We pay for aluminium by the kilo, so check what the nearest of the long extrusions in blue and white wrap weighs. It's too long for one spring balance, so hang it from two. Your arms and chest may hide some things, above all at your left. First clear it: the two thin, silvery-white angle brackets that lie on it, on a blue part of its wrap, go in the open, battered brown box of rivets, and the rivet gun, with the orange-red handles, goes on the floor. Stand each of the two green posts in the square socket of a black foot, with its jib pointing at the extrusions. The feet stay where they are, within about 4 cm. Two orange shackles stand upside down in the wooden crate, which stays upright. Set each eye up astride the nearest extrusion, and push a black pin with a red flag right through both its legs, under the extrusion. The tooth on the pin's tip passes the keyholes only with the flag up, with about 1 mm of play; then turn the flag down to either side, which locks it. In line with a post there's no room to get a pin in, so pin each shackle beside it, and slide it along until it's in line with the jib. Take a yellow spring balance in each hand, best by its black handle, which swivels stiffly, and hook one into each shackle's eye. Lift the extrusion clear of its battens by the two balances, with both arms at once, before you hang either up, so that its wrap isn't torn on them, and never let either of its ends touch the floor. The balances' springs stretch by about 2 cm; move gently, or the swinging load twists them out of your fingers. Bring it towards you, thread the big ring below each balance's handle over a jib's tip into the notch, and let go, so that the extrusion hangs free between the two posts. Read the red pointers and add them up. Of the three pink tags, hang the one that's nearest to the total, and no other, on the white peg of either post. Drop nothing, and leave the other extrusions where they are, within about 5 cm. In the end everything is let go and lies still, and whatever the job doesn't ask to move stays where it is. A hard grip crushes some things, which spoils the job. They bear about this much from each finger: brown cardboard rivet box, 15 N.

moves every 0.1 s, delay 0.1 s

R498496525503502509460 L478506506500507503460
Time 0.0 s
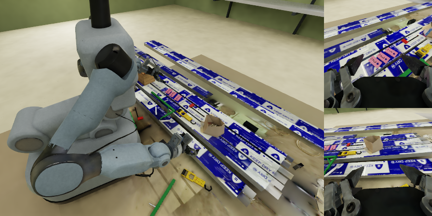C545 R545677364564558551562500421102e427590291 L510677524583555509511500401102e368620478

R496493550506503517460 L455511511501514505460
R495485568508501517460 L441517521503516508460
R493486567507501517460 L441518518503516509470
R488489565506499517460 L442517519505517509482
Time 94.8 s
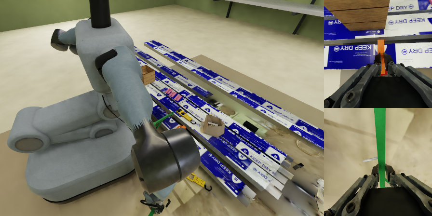C545 R487720290489599487580501441018e498556282 L430705544542585531559500420009e341579486

L507500493
L505500495
L504499497
L502499499
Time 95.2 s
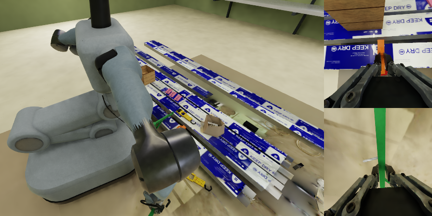C545 R487720290489599487580501441018e498556282 L431705543542585531559500419009e341580486

L502499499
L502499500
L502500500
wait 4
R510477508505494492490 L500501500500500500524
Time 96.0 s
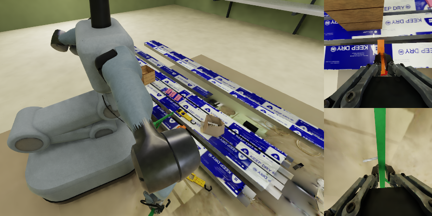C545 R487720290489599487580501441018e497554282 L432705542542585531559500419009e341579485

R520454515510488483490 L500502500500500500524
R517442515511487481490 L494483493502501500519
R512443519511487482490 L487464487503502500505
R515444521511487482490 L502456481513508498511
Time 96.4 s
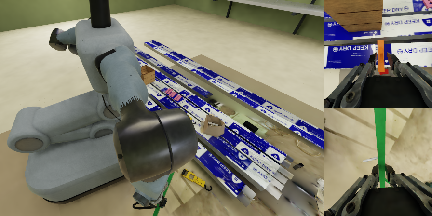C545 R496702296515599501589488455018e494539281 L430700541543585532558501419031e340577484

R515445520511486482490 L520457479523514496511
R516446520511486480490e502470510 L530463471524516495507
R516446520510486479490e505478510 L531468471523516495500
R515448523510485479490 L531470473524515494500
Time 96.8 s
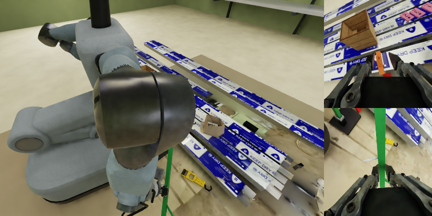C545 R505678306541588523590466472018e491524284 L438683534555568548542527413041e336568476

R516448524510485478490 L530471474525515493500e499510483
R515450525509484478490 L530472473524514493500e500515482
R517451526509484477490 L528473476525513493500
R516453529509484476490 L528473476525513492500
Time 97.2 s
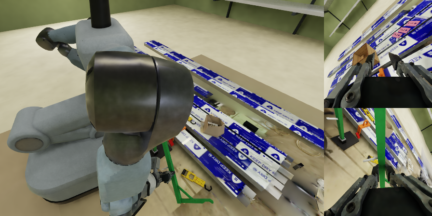C545 R511656318558566548579440487018e490520285 L452669524573541555527556422041e336572470

R515456529508484476490e498506497 L527475477525513492500
R514459532508483476490e498508496 L527475477526513492500
R514460534508483476490 L527475478525513491500
R513461536508483475490 L527475477525513491500
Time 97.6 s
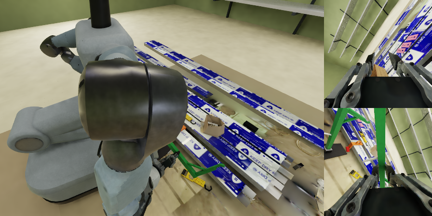C545 R516638332561537570556417495018e488522284 L464656513587510548522580444041e338581468

R512462538507483475490 L527474477526513491500
R511464539507482475490 L526474477526513491500
R511463541507482474490e490511493 L527474478526514490500
R509466542506482474490e490512493 L526474477526514490500
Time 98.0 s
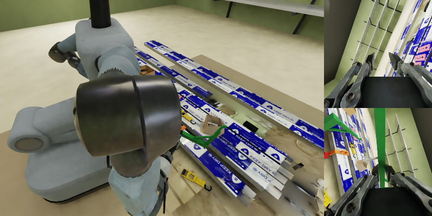C545 R519623348547509588524403497018e487526282 L476643503594481527526593473041e343591472

R508466543505482474490 L526473477526514490500
R507468544505482474490 L526473476526514490500
R505469545505482474490 L526472476526513490500
R503471547504482474490 L524472476526513490500
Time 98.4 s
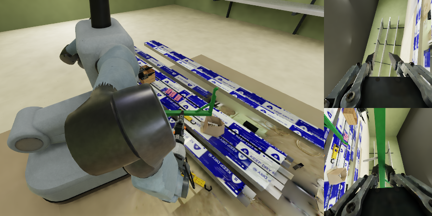C545 R521610366521490597488401493018e484531280 L487631492593462495538593503041e350599482

R502471547503482474490 L523471474527514490500
R500471548502482474490 L523471475527513490500
R499472549502482473490 L522469474527513490500
R497473550501483473490 L521469473527513490500
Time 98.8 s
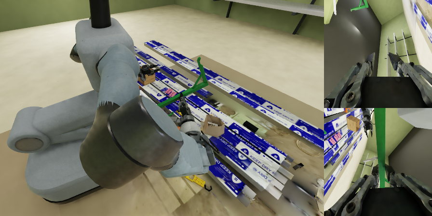C545 R521601385490486599456412483018e487539279 L496620480583459461553580529041e359602495

R496474550500483474490 L520468473528513490500
R494475550499483473490 L519468472529512490500
R493475550498484472490 L518467472529511490500
R491476550497484472490 L516467471529510491500
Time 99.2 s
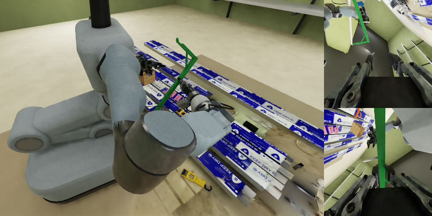C545 R520593405462500593431434472018e494549280 L504610468568472433569556546041e368600509

R489477550497485473490 L514467470529509492500
R488478550495486472490 L511467469530508492500
R487479549494487472490 L509467468531508492500
R485478550494488471490 L509467467531508492500
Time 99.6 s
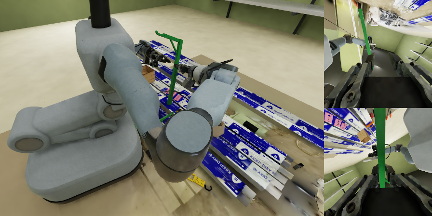C545 R516587426449526582417462460018e509559289 L511599457558499419579526556041e376592523

R484480549493489471490e555514550 L509467467530507491500
R483480548493488471490e558501561 L503479478517505494500
R483480548493489472490 L498490490505503497500
R490487528496494484490 L499501498
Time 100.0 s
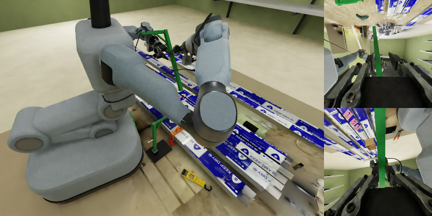C545 R511580446454556569414492449018e530562307 L513589447553521418584501554041e386585532

R498496507498498495490
R502503499
hold
hold
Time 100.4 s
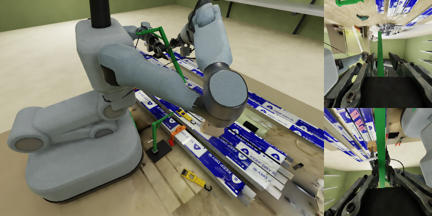C545 R510578450457562566416499446018e536555316 L513589447553521418584501554041e387585532

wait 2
L505502487501500499500
L511503475502501498500
L512501471
L513502476
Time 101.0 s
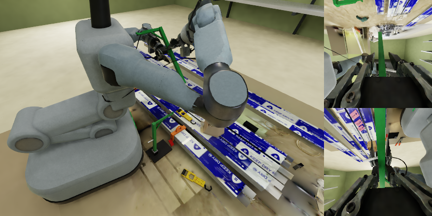C545 R510578450457562566416499446018e536555316 L516591441552522418584499553041e391591531

L509502485
L505500491
L503499497500500500464
L501499499500500500464
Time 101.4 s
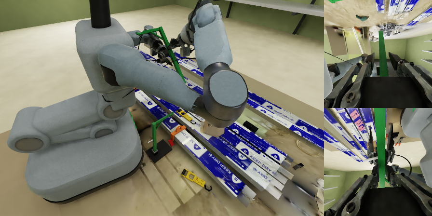C545 R510578450457562566416499446018e536555316 L519591436552522417585498553036e397597530

L501499500500499500475
L500499500500500500488
L500499500500500500488
L500499500500500500488
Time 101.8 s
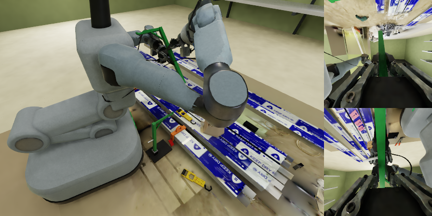C545 R510578450457562565416499446018e536555316 L519591435552522418585499553018e398597529

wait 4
R501500501501500500522
R501500501501500500522
R500500500500500500518
R500500499500500500506
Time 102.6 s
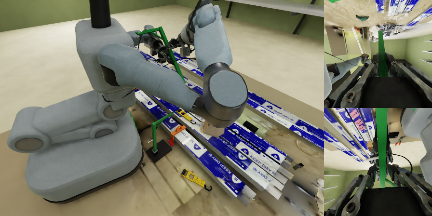C545 R510578451457562566416499446035e536556316 L519591435552522418585499553018e398597530

hold
hold
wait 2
R509489486499500501500
R518478471
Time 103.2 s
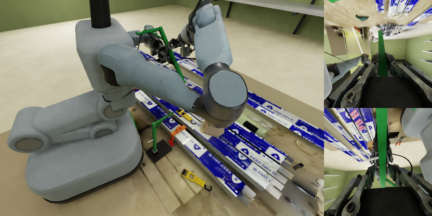C545 R510578449456562565416498446039e535555314 L519591435552522418585499553018e396597529

R526499467495505506489 L499519518493494500490
R522528467489507513489e483491477 L498538537487488500490
R517550469486508516492e486494482 L496556547486485504490
R515555472486508516500 L495554548485484504490
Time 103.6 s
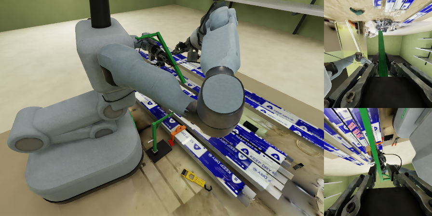C545 R518582436453563562414483452030e530553306 L519599444561511421579504561018e386594526

R512557473485508515500 L491554547485483504490
R512557472485508514500 L488554547486481505490
R510556471485508512500 L481552544487479507490e466489480
R510557470484509511500 L476550542487479509490e467486480
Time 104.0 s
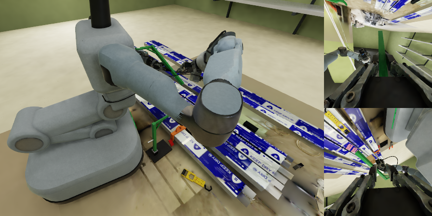C545 R522604424446564554416457467028e527554303 L516618463579499438560521577018e370592518

R510556470484509509500 L468549538488478510490
R511556469484509508500 L464547538489475511490
R509555468483508506500 L457543532490474512490
R509555468482507505500e510481513 L453539529491474512490
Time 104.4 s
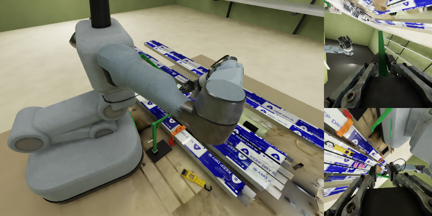C545 R525626412444569546420442488028e527550303 L503637480595503469527541587018e356586507

R508554467483507503500 L450534524491474513490
R509556466482507502500 L448532523491473513490e463481437
R508555465482506501500e515487522 L446527519492473513490e466481427
R508555464482505499500 L444526519492472513490
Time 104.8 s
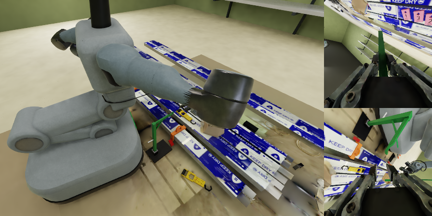C545 R528648399444576534422438511028e531544309 L483651492598519507483553583018e342577486

R508554463482505498500 L444523516493473513490
R506553463482505498500e517496529 L443523513493473514490e488477433
R507553462482504496500 L442521511492473513490e493479429
R508554461482503495500 L441519513492472513490
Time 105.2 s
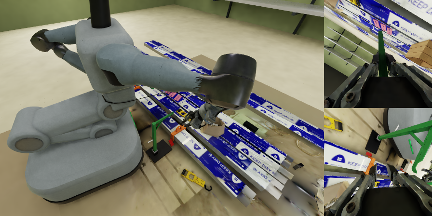C545 R531670386449584518422446531028e538543320 L459662500581541542442553562018e334569460

R505553461482503495500e516509532 L441519512492473513490
R505552460482502493500e515512534 L443518508491473513490
R507552459482501492500 L441519507490473513490
R506551460483501492500 L443517507489474513490e501494493
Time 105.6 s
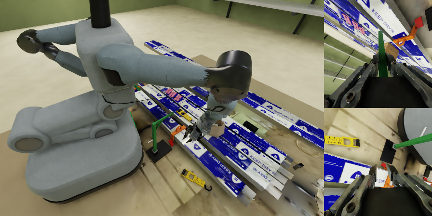C545 R534691371458591498419463546028e544547332 L433672505548561563413543525018e334563442

R506550460483501491500 L442517509489475513490e498499508
R506550460483500491500e508529536 L446515509488476513490
R506550460483499490500e507533541 L445515510488476513490
R508550457483498489500 L446513512488476512490e499517518
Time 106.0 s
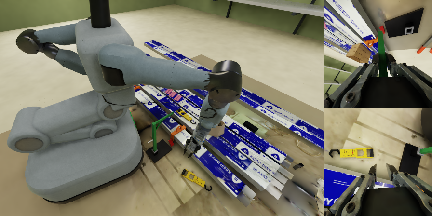C545 R536712356470592476417486553028e547559343 L407680508509579560405524482018e335563441

R503529473490499494500 L444515512487475513490e498520530
R501509490497500499500e502504521 L446514514488477513490
R504500499e503495518 L469508512494487508490
R505499498 L490501509500497503490e500505507
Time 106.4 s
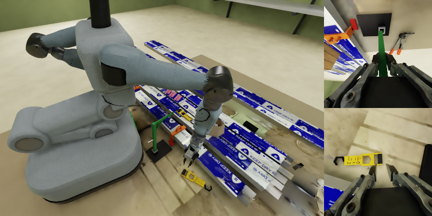C545 R536722348476591466416498554028e548567352 L385687511476588542414501448018e335571447

R502499497
hold
hold
hold
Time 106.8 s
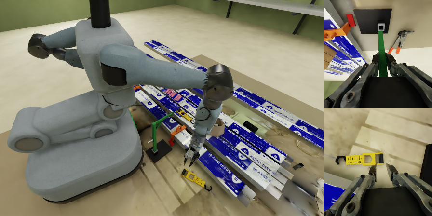C545 R537721347476591465415498553028e548567353 L384686512474587542415500447018e335572449

hold
hold
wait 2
L500503499
L500505497499501499490
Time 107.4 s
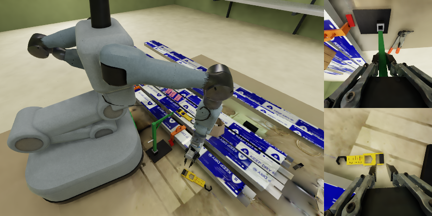C545 R537721347476591465415498553028e548567354 L383687512474587542415500447018e335572449

L501504497
L499504496
L500505495e499500506
L500504496e499500506
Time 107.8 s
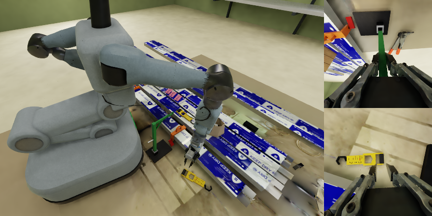C545 R537721347476591465415498553028e548567354 L383689511475588541415500448018e335572449

L500505498
L499507499
L500508500
L501507500
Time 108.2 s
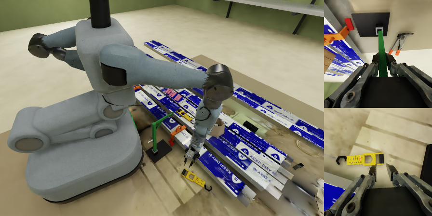C545 R537721347476591465415498553028e548567354 L383691510475588541415500448018e335573451

L501507500
L501508500
L500508500
L499508500
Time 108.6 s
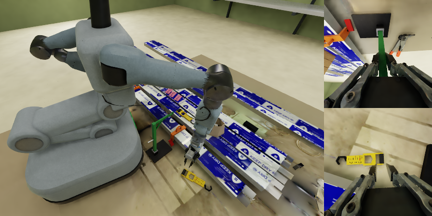C545 R537721347476591465415498553028e548567354 L384694510475588541415500448018e336575451

L499508500
L499508499
L499508499
L499508499
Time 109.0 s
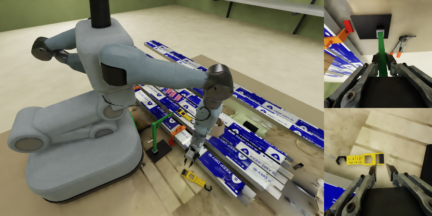C545 R537721347476591465415498553028e548567354 L384697510475588541414500448018e336577451

L499508499
L499508499
L499508499
L499508499
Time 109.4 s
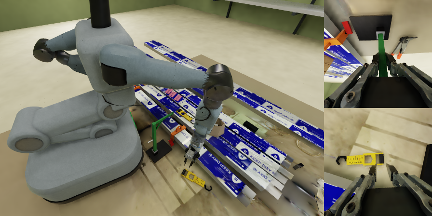C545 R537721347476591465415498553028e548567354 L384700510475588541414500448018e337579451

L499508499
L499508499
L499508499
L499508499
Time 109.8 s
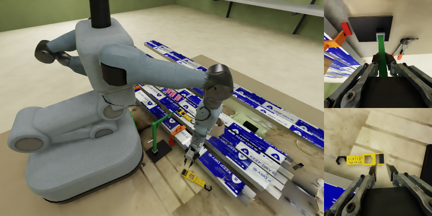C545 R537721347476591465415498553028e548567354 L384702510475588541414500448018e337581451

L499505499
L499502499
hold
hold
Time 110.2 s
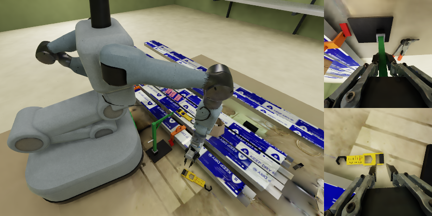C545 R537721347476591465415498553028e548567354 L384704510475588541414500448018e338582451

hold
R493512494 L499500499499500500523
R487524489500502500500 L499500499499500500523
R487525486e497520513 L502489496500500500518
R494521490e497516518 L507479492500500500505
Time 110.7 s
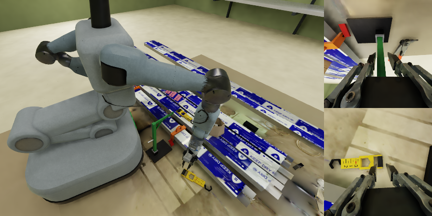C545 R533727345475591466416498555028e547571354 L383704510475588540415499448037e338582451

R500514492 L511473488
R499511492 L513473488
R500507496 L509484491
R500505498e499503514 L506494497
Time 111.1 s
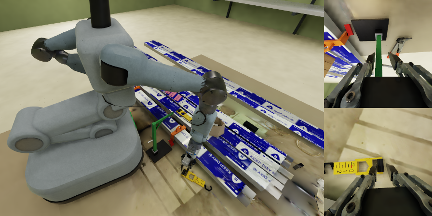C545 R532733342475591466416498555028e546576358 L386694506474588541415499448039e336577450

R501503499500500500477e500501514 L502499499
R503500498499499499477 L502499499
R503500498499500499485 L502499500
R501500499500500500488 L503500500
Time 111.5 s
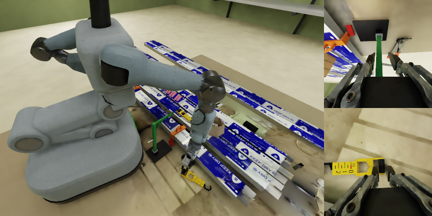C545 R532734342476591466416498555018e546577362 L386694505474588540415499448039e336577449

R500500499500500500488 L502500500
R501500498500500500488
R501500498
hold
